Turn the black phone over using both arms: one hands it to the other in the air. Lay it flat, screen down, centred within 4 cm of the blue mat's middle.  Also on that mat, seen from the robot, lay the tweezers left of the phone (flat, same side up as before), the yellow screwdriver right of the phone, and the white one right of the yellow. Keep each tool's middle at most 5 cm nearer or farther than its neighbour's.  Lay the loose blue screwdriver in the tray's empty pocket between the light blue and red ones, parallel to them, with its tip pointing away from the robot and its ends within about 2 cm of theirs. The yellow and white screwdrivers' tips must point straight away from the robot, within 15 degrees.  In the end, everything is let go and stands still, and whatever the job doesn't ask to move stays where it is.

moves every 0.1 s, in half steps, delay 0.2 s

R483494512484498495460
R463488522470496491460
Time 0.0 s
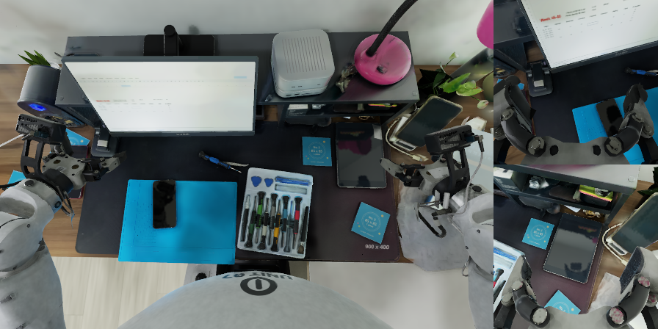C576 R589645291478558578596499528121e601620166 L418640293523558578596498473120e425626172

R454470527467494489460
R460470521466496492460
R467468515467498494460
R473468508467502494460e579432618
R479470500467504494475e573416607
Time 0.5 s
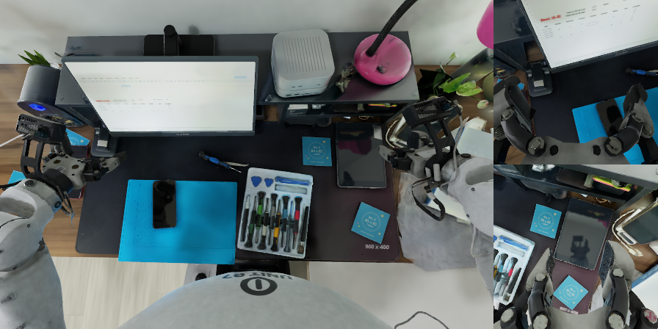C576 R582643293482580557596502528055e614617187 L418640293523558578596498473120e425626172

R490474495464504492488
R489476491464508499500
R499474490466510500500e542382568
R502478485467512502500
R502480487468516504500
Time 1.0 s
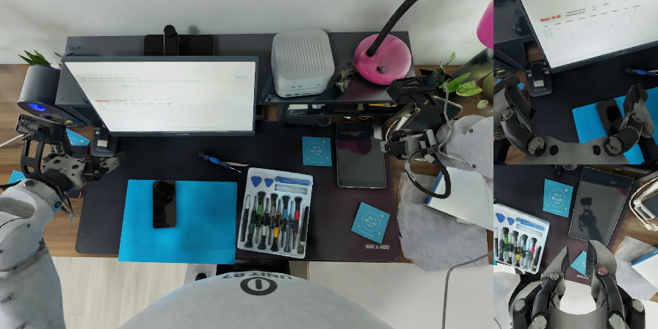C576 R575637290484595527597511521022e629597211 L418640293523558578596498473120e425626172

R498486486471518507500
R498490488471518509500
R494498487473520513500
R493502490475522514500
R486512490478524515500
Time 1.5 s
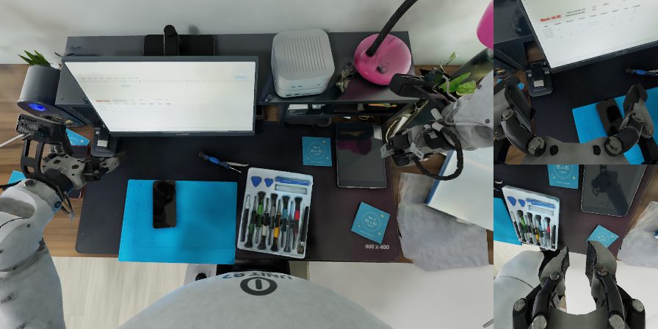C576 R573635285478598501598522502022e632581221 L418640293523558578596498473120e425626172

R484520490480526517500
R481528493483528518500
R482532495485530519500
R478536496489532518500e505498482
R477540499491534518500e507498481
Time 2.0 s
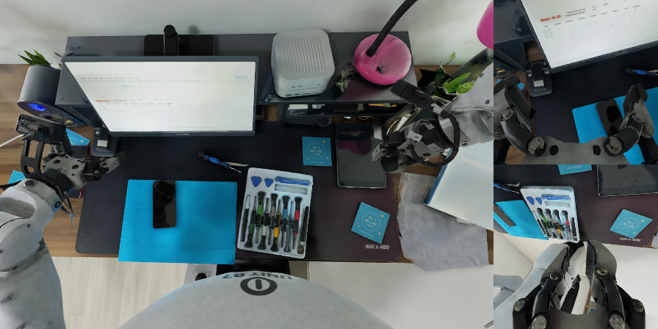C576 R569639283461592491590535475022e632581221 L418640293523558578596498473120e425626172

R473542500492534515500
R469544501494536514500
R463544501498536513500
R461546502499536511500
R454546502499536509500
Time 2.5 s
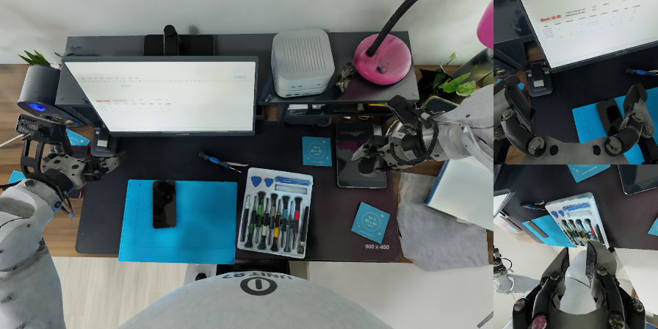C576 R561648284446584501571546446022e633583217 L418640293523558578596498473120e425626172

R451546505500538506500
R441542506501536504500
R436538503500536500500
R430532505499534498500
R427528506497532497500
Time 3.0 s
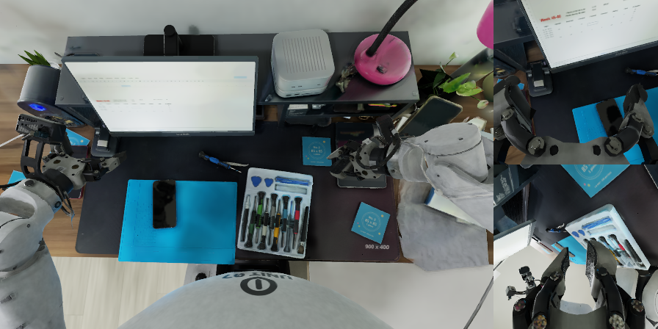C576 R549659288446581523545550426022e632588215 L418640293523558578596498473120e425626172

R446516502497520499500
R446512500497518499500
R440516510498528492500e458554540
R437512501497520497500e458546540
R438508503496516495500
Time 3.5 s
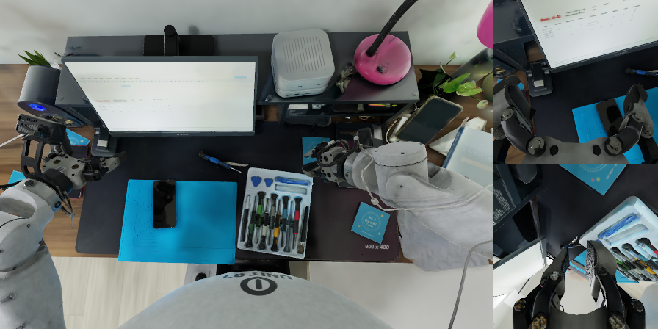C576 R536666291458584535526548416022e625601221 L418640293523558578596498473120e425626172

R436512510493524492500
R431508507494520494500
R433508506494520494500
R431510507493524492500
R430508503494520494500
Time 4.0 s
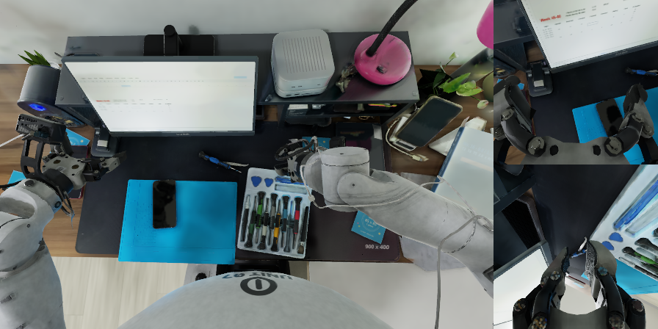C576 R521669292471588538511542410022e609614231 L418640293523558578596498473120e425626172

R430508503494518494500
R428510506491522490500
R426508504491522492500
R426508504494520494500
R428510504493522492500e420452580
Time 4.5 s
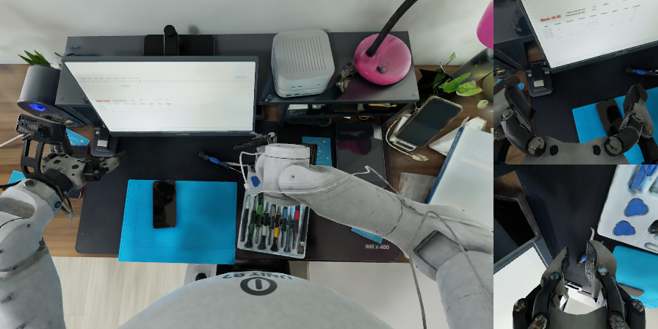C576 R505672294487592536495536407022e587622242 L418640293523558578596498473120e425626172

R428510504493520492500e424428591
R436506518500520487500
R432508511498522488500
R434510502495520491500e403458526
R460504506500512494500
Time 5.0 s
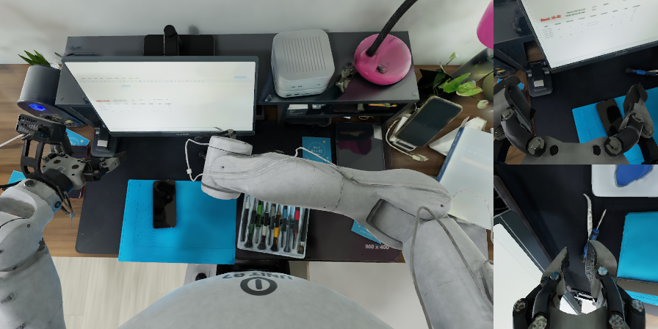C576 R487675294500595531477530407022e565614256 L418640293523558578596498473120e425626172

R468506506501510496500
R469510501499512496500e449478504
R465508496499510496500e449472505
R474504504503508495500
R480502502501508497500
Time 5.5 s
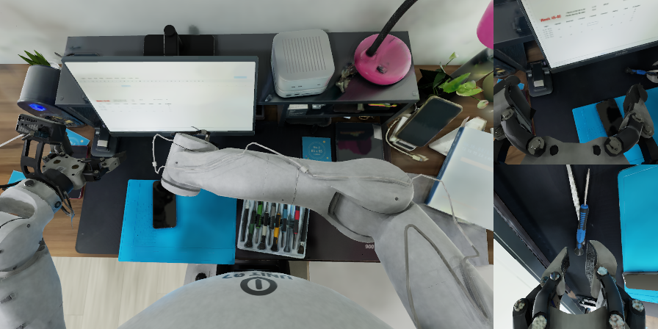C576 R476677294508596528467529410022e549608258 L418640293523558578596498473120e425626172

R484504501499506498500
R487504500e478478505
R487504498500504500500e480474509
R492498507
R489500504501504497500
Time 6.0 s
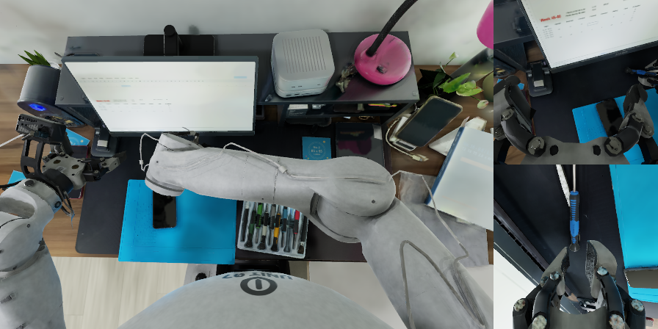C576 R471679294511596527463529412022e541604258 L418640293523558578596498473120e425626172

R487502500
R491502499
Re494484506
Re496484508
R502496506
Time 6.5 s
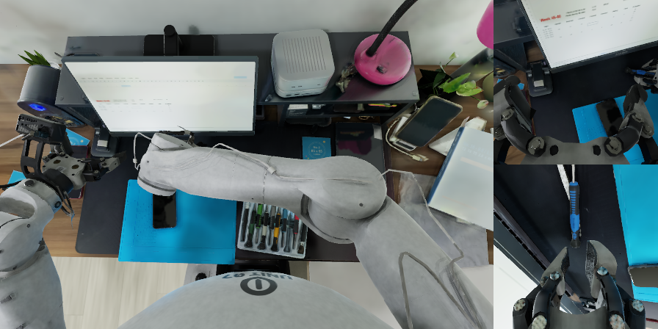C576 R469679294512595527461530413022e537602258 L418640293523558578596498473120e425626172

hold
hold
hold
hold
hold
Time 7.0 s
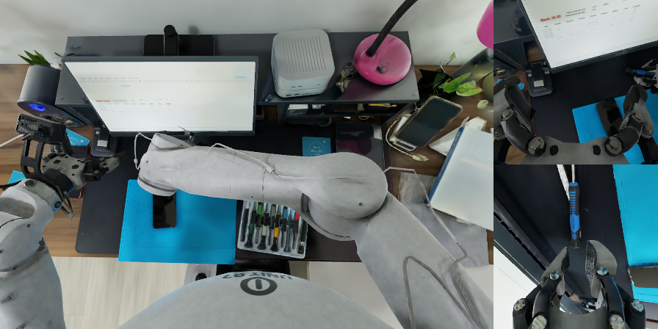C576 R469679294513595528461531413022e537600259 L418640293523558578596498473120e425626172

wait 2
R505514509496502501500
R507528515492504502500
R509530516492504502500
R505522509495502504500
R504518505
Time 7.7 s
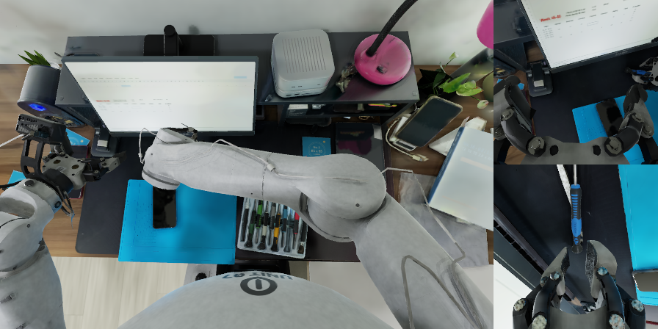C576 R470682296512596525460528413022e536601258 L418640293523558578596498473120e425626172

R505520503
R505518503e491494499
R503516501e492492500
R502510508
R502510506
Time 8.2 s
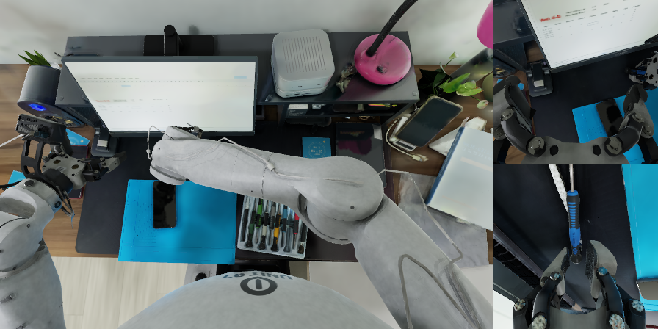C576 R471687297510597523459525412022e536602257 L418640293523558578596498473120e425626172

R501512502
R502510499
R502506499
hold
hold
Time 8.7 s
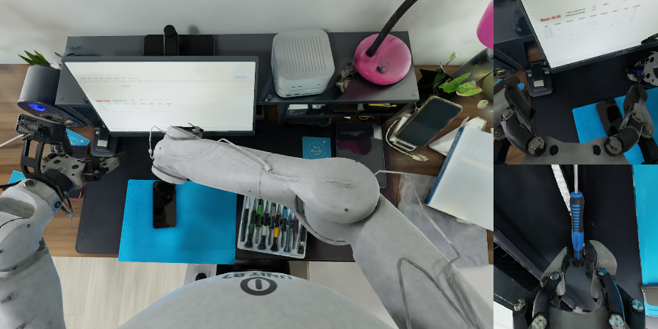C576 R471689298511597523459526413022e535601257 L418640293523558578596498473120e425626172

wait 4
R499500498500500500478
R499500498500500500478
R500500500500500500490
R500500500500500500491
R500500500500500500491
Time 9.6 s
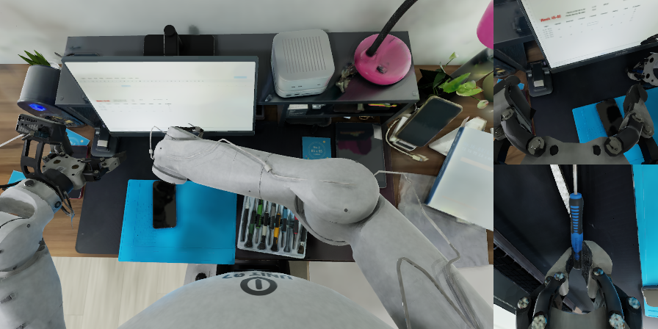C576 R471689298511597523459526412010e535601257 L418640293523558578596498473120e425626172

R500500500500500500491
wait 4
R499484496 L500500500500500500460
R496468493 L500500500500500500460
R493454492 L517510501496510508460
R493450490 L535522499490520514460
R516466472497488497491 L542524499490524516460
R541484458496476493491 L539522503492522515460
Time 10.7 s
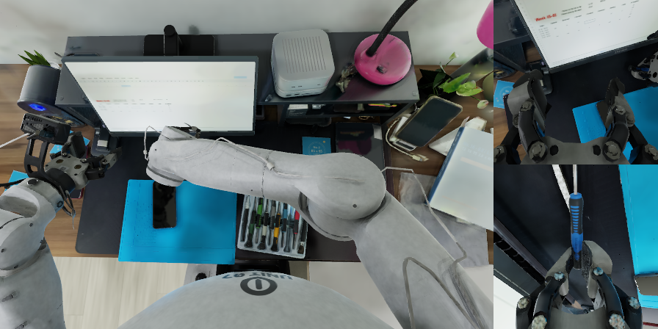C576 R470683296511597523459526412010e537600259 L420641293524560576595501469070e424626173

R544496465496478493491 L528518502493516511474
R541494464496478493491e541474525 L530516501493516511488
R549492455495474491491e543464529 L532520501492520513500
R545492469498478492491 L530516501493516511500
R544494467498478492491 L527518500493516511500
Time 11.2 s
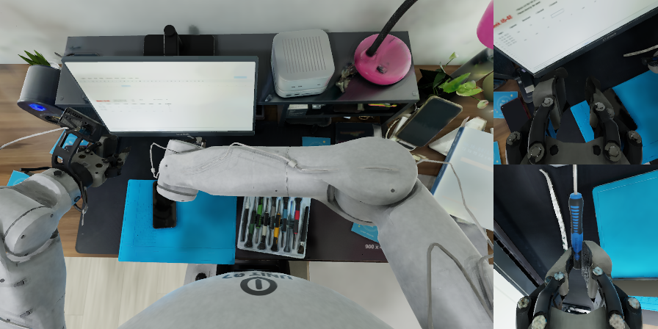C576 R478680285512597521477523405010e547596264 L428646293529569567588509453022e418626176

R549494457496474493491 L532520501493518513500
R542496462496476493491e524460517 L526516502495516510500
R545496463498478492491e518452517 L530516501493516511500e467490523
R551490463500474492491 L532520501492520513500e460488527
R544494465496478493491 L527518500495518512500
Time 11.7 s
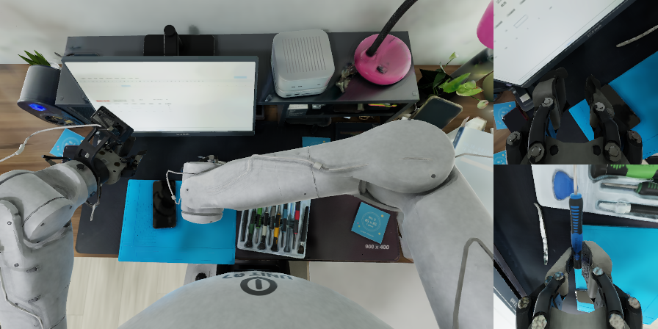C576 R489679275514597520499520402010e555590268 L436651293531575558579514440022e413625182

R543494463496478493491 L527516500495516512500
R549494455495474491491e516462510 L533520498493518513500
R542496462496478493491e507460508 L528516502495516510500e466486532
R542494468498476492491 L528518502495516512500e461484537
R549494457496470493491 L534522500494520514500
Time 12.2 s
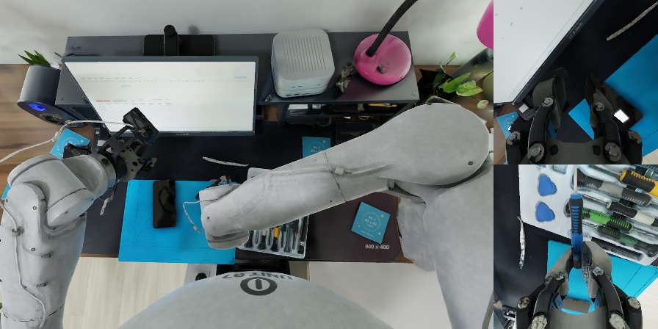C576 R500678264516597519521516403010e560583271 L443655293531582549567518428022e407624188

R538496469496478495491 L527516500495516510500
R535496470496476495491e506468505 L528516502495516512500
R539496465494468495491e504460505 L534522500495522516500e477488553
R544496461492464494491 L544526501493526517500e474484563
R540496468492466496491 L542526501493524517500
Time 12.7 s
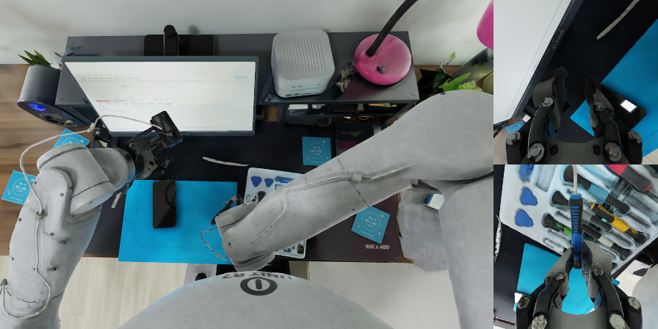C576 R510677255516597519543510410010e563577272 L450660293528587540553521418022e402623197

R533498473491466499491 L544524501495524516500
R528500476492464500491 L544524501495526516500e500494561
R524500482490464501491e515470500 L544526501495524516500e496486566
R522500485490466501491e516472499 L538526501495524518500
R520500490492468502491 L540524500495526518500
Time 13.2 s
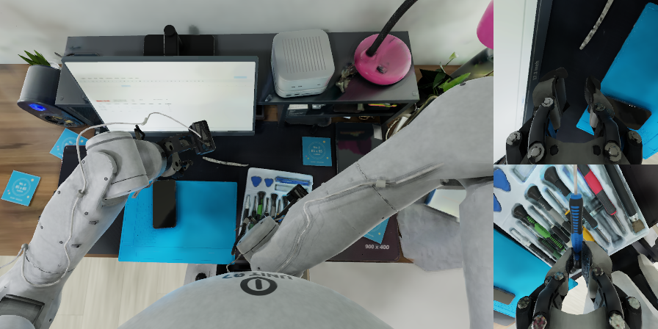C576 R517677247512598516568504427010e566571272 L460666293524592530533522408022e401621210

R519500488490466503491 L542524501497524516500
R519500488490466501491 L545524503497524516500e513488563
R519500488490466501491 L544526501495524516500e511480570
R513500494494480502491 L522514504499516511500
R513500496496486501491 L520512502499512509500
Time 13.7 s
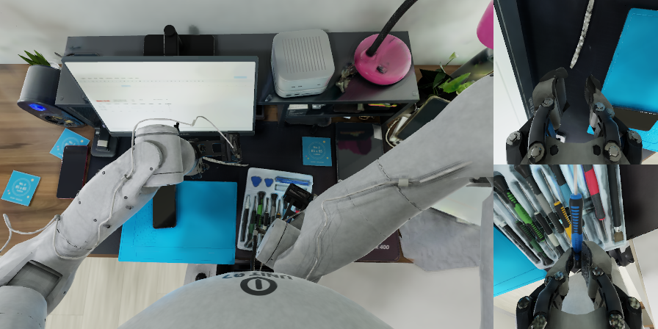C576 R522677242505600509589500455010e571565272 L472674292514597521507521402022e406620225

R510500493494480502491 L523516501497514511500e511484543
R512500492494480502491 L527516500497516511500e511478549
R508500498496490501491e516500497 L511506503500510506500
R508500498497492499491e514502498 L511506501499506504500
R505500494496490501491 L515508500499508504500e503480530
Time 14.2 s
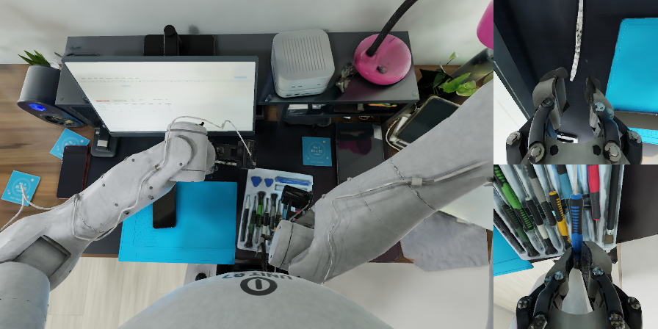C576 R525677240502600504596499471010e573562271 L477677292508598518493519402022e408617236

R503500495497490503491 L515508500499508504500e501474537
R505500496498492501491 L508506504500506506500
R506500498497492499491 L507506502499506504500
R506498498498490501491 L510506499499506504500e503478530
R504500501498492501491 L511506501499506504500e503472535
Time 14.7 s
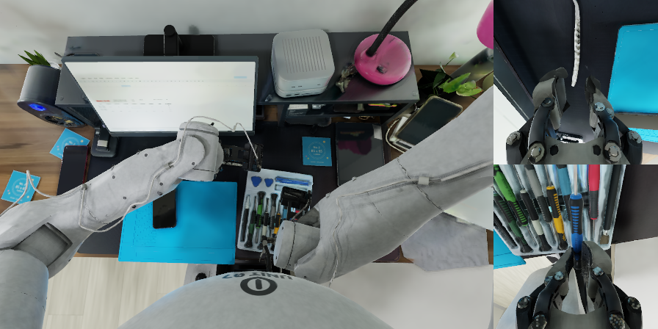C576 R526678239501600502598499479010e575562271 L480679292505598517487518402022e409613241

R504500499498496501491 L504502505501506504500
hold
Le500492508
Le500492508
hold
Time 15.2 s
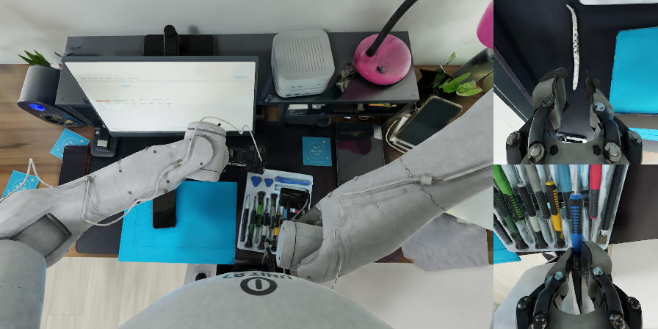C576 R526678238500600500599500484010e576562271 L482680292504599517483517403022e410610246

hold
hold
R504514501 L503518501492498502500
R507528502 L503532503484498503500
R506532500 L504532505486498502500
R504522499 L502520506492498502500e511478528
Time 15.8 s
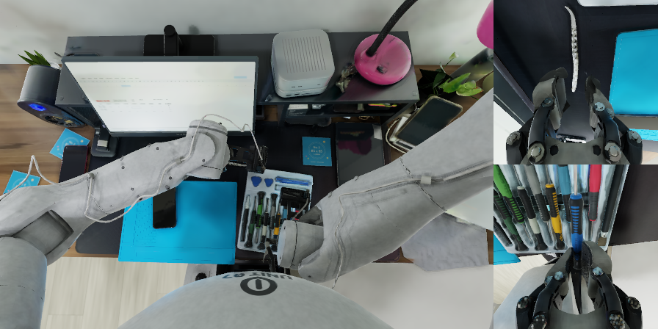C576 R527679239500600501599500484010e576562271 L482682292503599513484513402022e411609247

R499518498 L503516501e505474528
R497516499 L498514507
R499516498 L497514503
R499514498 L501512502
R499514498 L503512501e502488514
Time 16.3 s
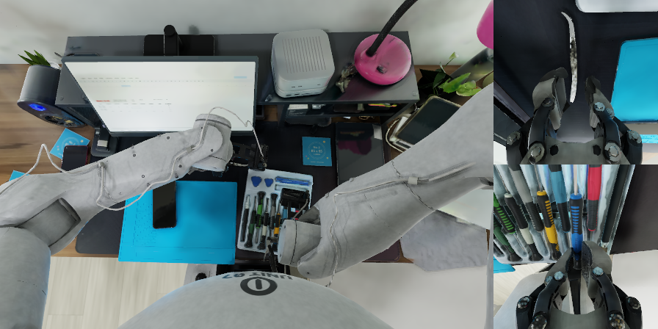C576 R527684239500600500599500484010e575567271 L482687293501600508485508402022e414607251

R497514499 L502514499e503484516
R497514499 L499510503
R499510498 L499508503
R499506498
hold
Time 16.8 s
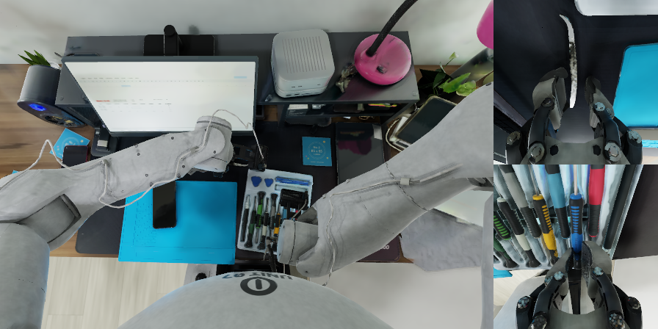C576 R528687239501600500599500484010e574569272 L482690293501600507484508402022e415606253

hold
hold
R497500499498500501514 L500502500500500500478
R497500499498500501510 L500502500500500500478
R501500502500500500507 L500502500500500500489
L500502500500502500495
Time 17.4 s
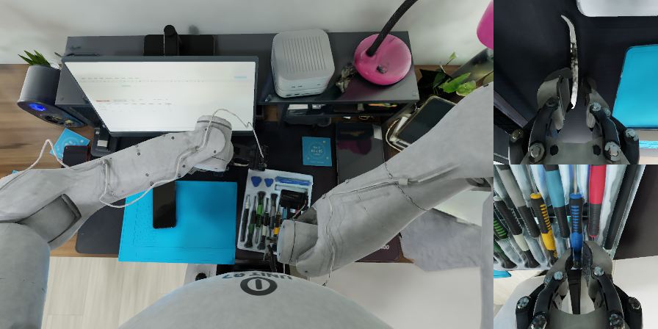C576 R527688238500600499599500484015e574569272 L483690293502600508485508401009e415606253

L500500500500502500495
L499500498500500500495
hold
hold
hold
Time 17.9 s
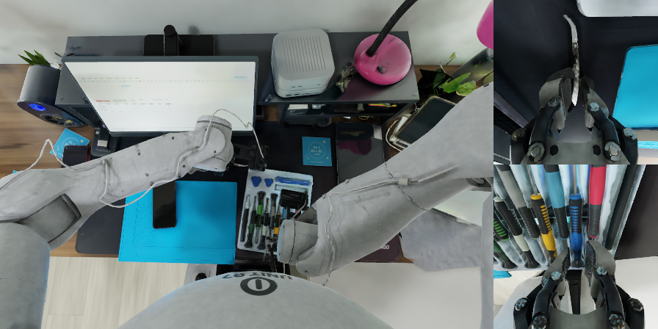C576 R527688238500600500599500484019e574569272 L483690293502600508484508402006e415605253

hold
L499484498
L499468498
L503454501
L503448501
L480464490502516499495e467462508
L458484480500530500495e450456501
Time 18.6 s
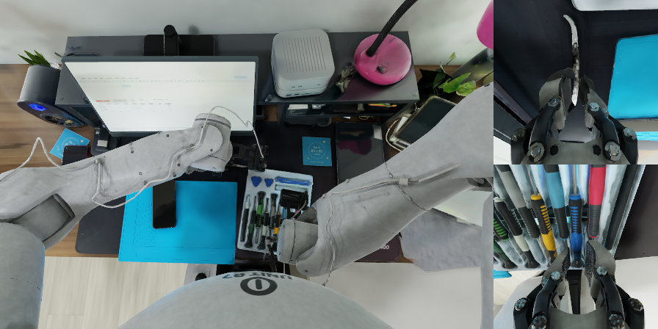C576 R527688239500600500599500484019e574569272 L482685292501600507484507402006e412603253

L441496472499536504495
L445494471501536502495
L447494471500536500495
L445494471500536500495
L447496471500534500495e454456481
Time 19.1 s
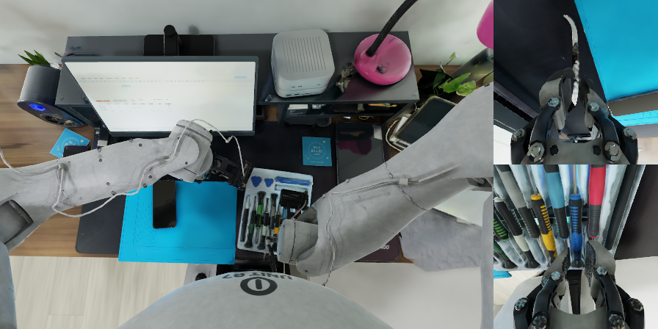C576 R527688239500600500599500484019e574569272 L471682285502600506458506410006e401595251

L448496468498534501495e457452484
L442494470499536503495
L445494471501536502495
L446496469501536502495
L446496469499536503495
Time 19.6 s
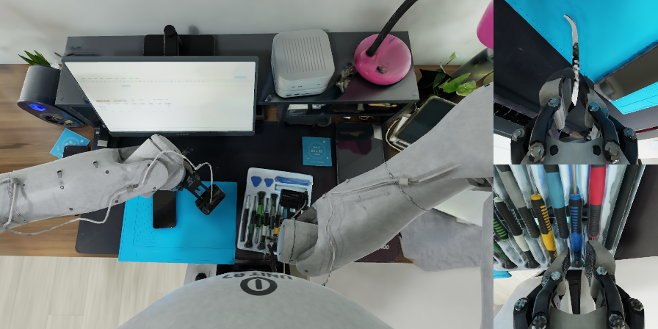C576 R527688239500600500599500484019e574569272 L457681277504600504430506428006e390586245

L442494470499536503495
L443494472501534502495
L444494469498534501495
L446496469498534501495e482444483
L445496471501534502495e484444482
